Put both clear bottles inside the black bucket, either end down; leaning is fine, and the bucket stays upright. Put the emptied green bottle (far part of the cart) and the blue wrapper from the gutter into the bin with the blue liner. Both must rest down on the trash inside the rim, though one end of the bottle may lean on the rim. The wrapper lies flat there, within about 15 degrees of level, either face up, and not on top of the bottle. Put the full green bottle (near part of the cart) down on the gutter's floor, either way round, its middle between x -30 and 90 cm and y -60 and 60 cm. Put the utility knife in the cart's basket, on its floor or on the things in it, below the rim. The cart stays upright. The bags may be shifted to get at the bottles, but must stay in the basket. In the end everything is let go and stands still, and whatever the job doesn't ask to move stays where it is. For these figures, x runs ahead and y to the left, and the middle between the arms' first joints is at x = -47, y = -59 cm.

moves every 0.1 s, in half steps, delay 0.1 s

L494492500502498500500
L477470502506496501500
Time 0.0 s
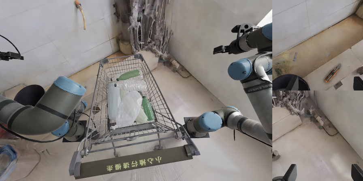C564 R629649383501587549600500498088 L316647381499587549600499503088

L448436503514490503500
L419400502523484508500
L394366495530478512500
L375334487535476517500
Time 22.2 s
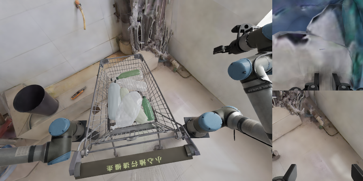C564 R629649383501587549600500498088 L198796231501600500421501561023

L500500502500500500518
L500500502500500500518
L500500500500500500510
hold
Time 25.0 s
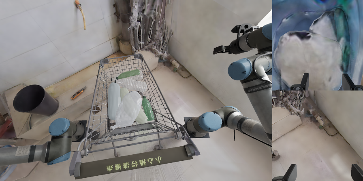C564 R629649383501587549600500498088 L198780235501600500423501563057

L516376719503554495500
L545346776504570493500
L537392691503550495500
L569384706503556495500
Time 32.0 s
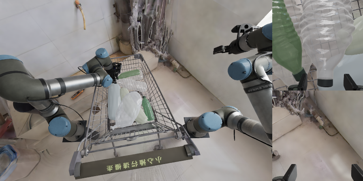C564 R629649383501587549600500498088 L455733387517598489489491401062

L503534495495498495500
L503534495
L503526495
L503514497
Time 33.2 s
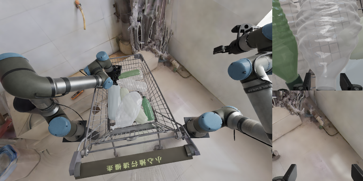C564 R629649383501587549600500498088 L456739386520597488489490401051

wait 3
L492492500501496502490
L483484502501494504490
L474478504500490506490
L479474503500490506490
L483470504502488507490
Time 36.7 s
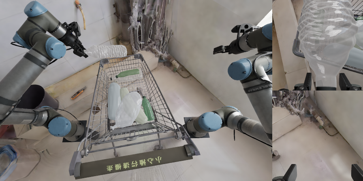C564 R629649383501587549600500498088 L420652391534594507530496405048

hold
L486504507497496503490
L445516521493484511490
L381532536484468523490
L314544539477452533490
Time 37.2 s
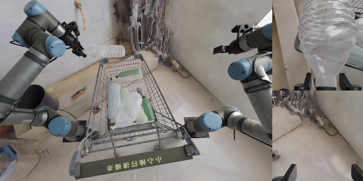C564 R629649383501587549600500498088 L414654393530595506536494407048

L255548528466440543490
L210548502459432547490
L181540463450426551490
L289522462465452532490
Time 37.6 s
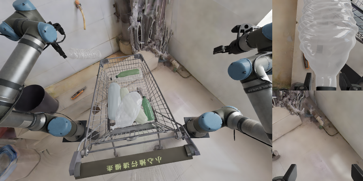C564 R629649383501587549600500498088 L362663395501599487574490433048

L288512433461452531490
L269502395455450532490
L293502405460454529460
L313490384459458524464
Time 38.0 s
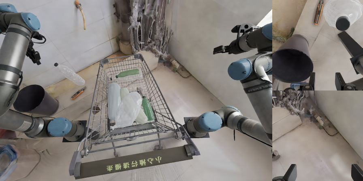C564 R629649383501587549600500498088 L327664382491593463590492458032

L316480358453458521471
L500500500500500500478
L500500500500500500489
L537502526509508496500
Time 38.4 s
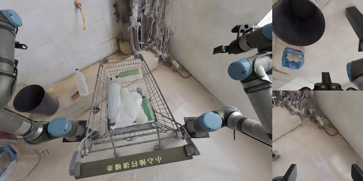C564 R629649383501587549600500498088 L317663375489589455594494466000

L420490442482480508500
hold
hold
hold
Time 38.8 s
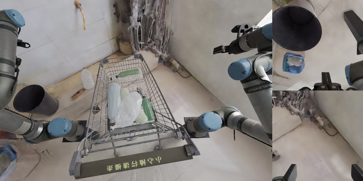C564 R629649383501587549600500498088 L307662368491584447597495475000

hold
hold
hold
hold
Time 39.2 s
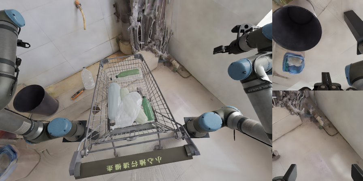C564 R629649383501587549600500498088 L307662368491584447597495475000

hold
L504508509500508498540
L508516517501514494540
L511522523502518492540
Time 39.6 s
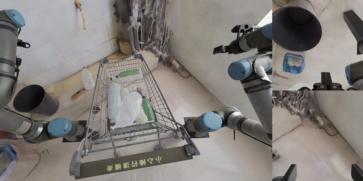C564 R629649383501587549600500498088 L307663369490584447596494473009

L509522521502516492540
L511522523500516492540
L511524523501518490540
L511524523501518490532
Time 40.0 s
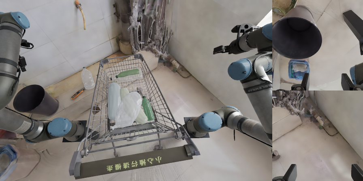C564 R629649383501587549600500498088 L308667373489585449592490463062

L510520519500516492519
L510520519500514492506
L509522521500516492500
L511524523502518492500
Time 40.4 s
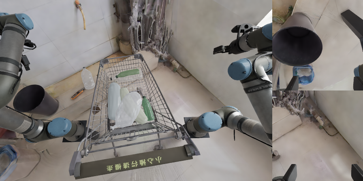C564 R629649383501587549600500498088 L310670377489586451587485454087

L511524523500518492500
L509520521500516492500
L509522521500516492500
L511522521502516492500
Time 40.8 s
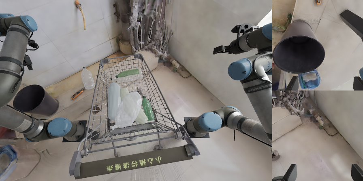C564 R629649383501587549600500498088 L312674381488587453580480444087

L511524523502516490500
L511524523501518490500
L509522521500516492500
L512522519500516492500
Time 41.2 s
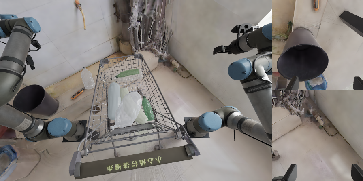C564 R629649383501587549600500498088 L314678385488588455573476435087

L509520521500516492500
L511524523501518490500
L511524523500518492500
L512522519502516492500
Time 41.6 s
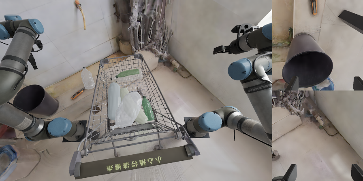C564 R629649383501587549600500498088 L315682389489589456564473428087

L512520519500516492500
L511522521500516492500
L511524523500518492500
L510522525502518490500
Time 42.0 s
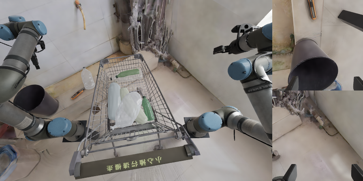C564 R629649383501587549600500498088 L317685392489590457557471423087

L509522521500516492500
L509522521500514492500
L511522521500516492500
L511522523502518490500
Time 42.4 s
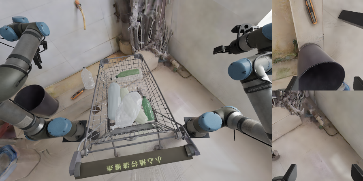C564 R629649383501587549600500498088 L318689397489591459546468417087

L513524522501518490500
L510522519500516492500
L510522519500516492500
L509522521502516492500
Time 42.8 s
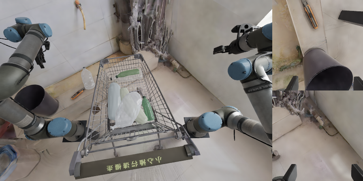C564 R629649383501587549600500498088 L320693401490592461535467413087

L511524523501518490500
L512524524500518492500
L511520521500516492500
L511520521502516492500
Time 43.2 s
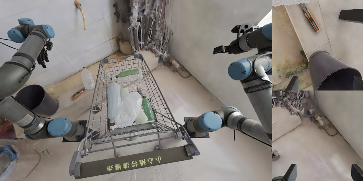C564 R629649383501587549600500498087 L322697405491592463524466409087

L509522521501516490500
L511524523500518492500
L511524523500518492500
L511520521502516492500
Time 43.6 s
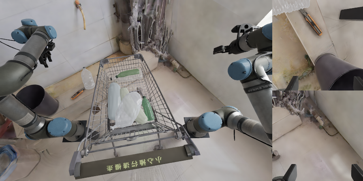C564 R629649383501587549600500498087 L323700408492593464514465407087

L509520521502516492500
L511522521500516492500
L511524521500518492500
L512524524501516490500
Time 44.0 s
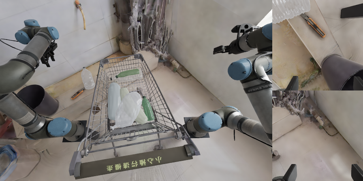C564 R629649383501587549600500498087 L325704412493593465503465406087

L511518521502516492500
L511520521500516492500
L509520521502516492500
L511524523501516490500
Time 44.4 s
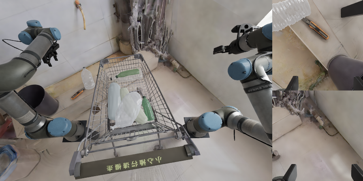C564 R629649383501587549600500498087 L327708416495594466490466406087

L511522523502518490500
L509520521500516492500
L511520521502516492500
L511522521500516492500
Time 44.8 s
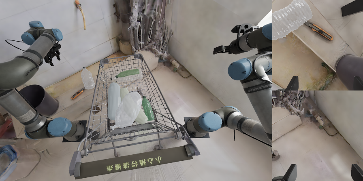C564 R629649383501587549600500498087 L328711420497595468480468408087

L512522524501518490500
L511524523501518490500
L511520523502516492500
L509520521502516492500
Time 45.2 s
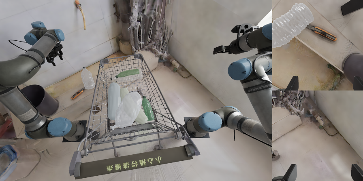C564 R629649383501587549600500498087 L330715424499595468469469410087

L511520523502516492500
L511522523501518490500
L510522525500518492500
L511520521500516492500
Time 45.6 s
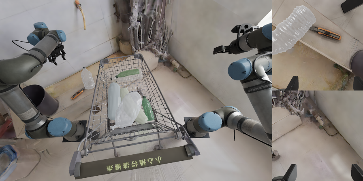C564 R629649383501587549600500498087 L332719428501595469458472414087

L511520521502516492500
L511520521502516492500
L511522523502518492500
L512522526501516490500
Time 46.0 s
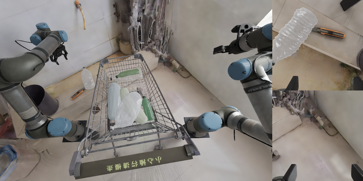C564 R629649383501587549600500498087 L333723432502595469448475418087

L511520521500516492500
L511520523500516492500
L510520519502516492500
L510522525502518490500
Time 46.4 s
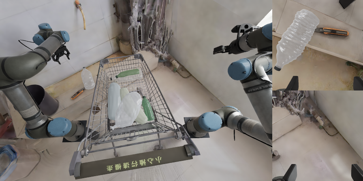C564 R629649383501587549600500498087 L335727436505595469438479425087

L511522523502518490500
L509520521500516492500
L511520521500514492500
L511520521500516492500
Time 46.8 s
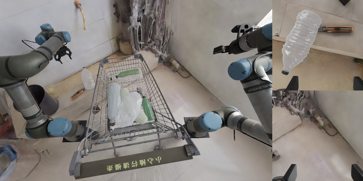C564 R629649383501587549600500498087 L337730440507595470431483430087

L512524524500518492500
L512522524502518490500
L511520521502516492500
L509520521502514492500
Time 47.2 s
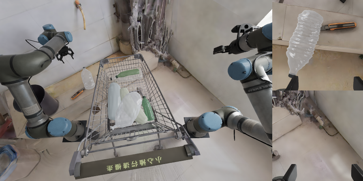C564 R629649383501587549600500498087 L339734444509595469423487438087

L507522520500514494500
L511524521500514492500
L511526521500514494500
L511526521501512494500
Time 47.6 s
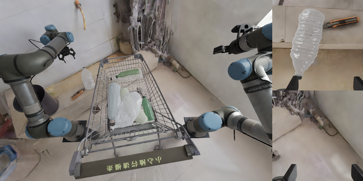C564 R629649383501587549600500498087 L340738447510595469417491445087

L511526523501512494500
L507518514501510494500
L507518514501508496500
L507522512501506496500
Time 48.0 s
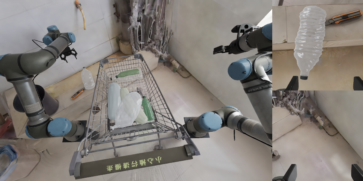C564 R629649383501587549600500498087 L341742451511594469413494451087

L508528518501506496500
L510528519499508496500
L508528518499508498500
L510528519500508498500
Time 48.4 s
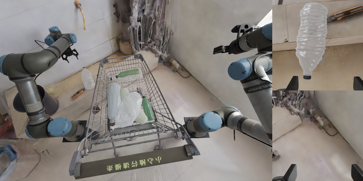C564 R629649383501587549600500498087 L343747454512594468411496455087

L508528517501506496500
L508528518501506496500
L505518512
L503520511
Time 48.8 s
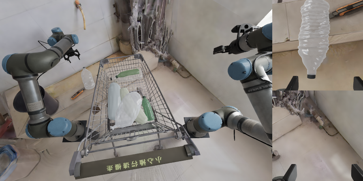C564 R629649383501587549600500498087 L344751457513594468409498458087

L505522512500502500500
L506530516
L507528514500504498500
L507526514
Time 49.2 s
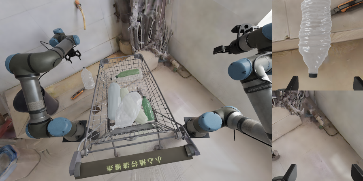C564 R629649383501587549600500498087 L344755459513594468409498458087

L507524512
L505522512
L506520510
L504518509500502498500
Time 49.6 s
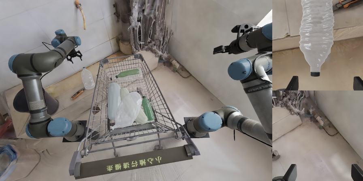C564 R629649383501587549600500498087 L345759461513594468409499459087

L504516509
L504514509
L502514507
L503512505
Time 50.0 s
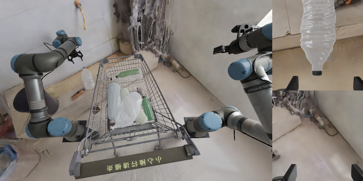C564 R629649383501587549600500498087 L345762462514594468408500460087

L503512505
L503510505
L503510505
L503508505
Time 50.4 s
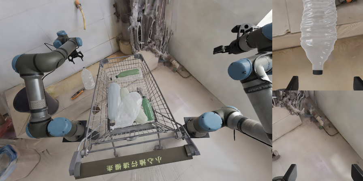C564 R629649383501587549600500498087 L346764463514594468408500460087

L503506505
L503506503
L503506503
L503508503
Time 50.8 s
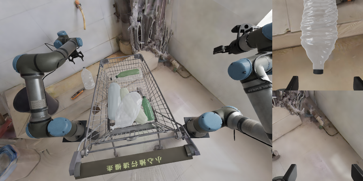C564 R629649383501587549600500498087 L346765464514594468408500460087

L503508503
L503506503
L503504503
L503506503
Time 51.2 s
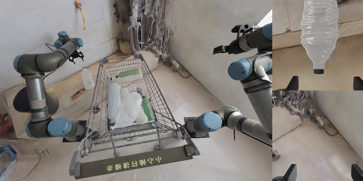C564 R629649383501587549600500498087 L346766464514594468408500460087

L503506503
L503506503
L501506502
L501506502
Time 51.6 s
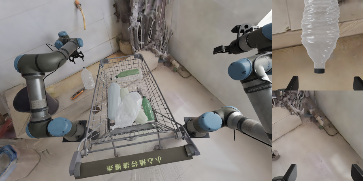C564 R629649383501587549600500498087 L346766465514594468408500460087

L501504502
hold
hold
hold
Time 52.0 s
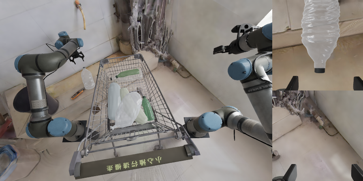C564 R629649383501587549600500498087 L346767465514594468408500460087

L505512495
L508524492498502500500
L509532488
L509532490
L506522493
L508524494498502500500
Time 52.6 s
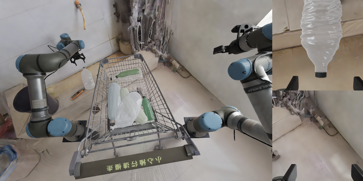C564 R629649383501587549600500498087 L348772463514594467408500461087

L506526491
L509534488
L509532488498502500500
L511532488
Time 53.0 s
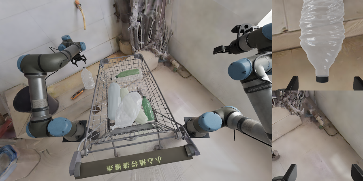C564 R629649383501587549600500498087 L349777462513593467408500462087

L509532490496502499500
L506526491
L504526491
L506526491
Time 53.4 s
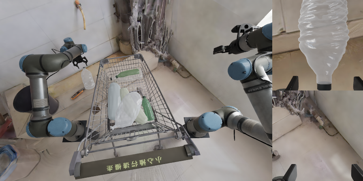C564 R629649383501587549600500498087 L350782460514593465407499462087

L507532487
L507532487
L505532487
L505532487
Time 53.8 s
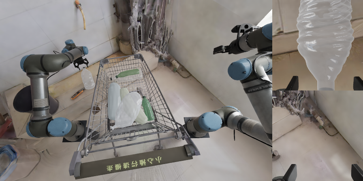C564 R629649383501587549600500498087 L351787458514593465407499463087

L503528488
L505528489
L505530489
L505528489
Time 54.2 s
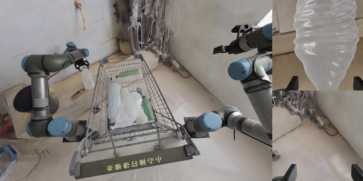C564 R629649383501587549600500498087 L352792456514593465407499463087

L502516492
L501506496
L500502498498500500460
L500500500500500500460
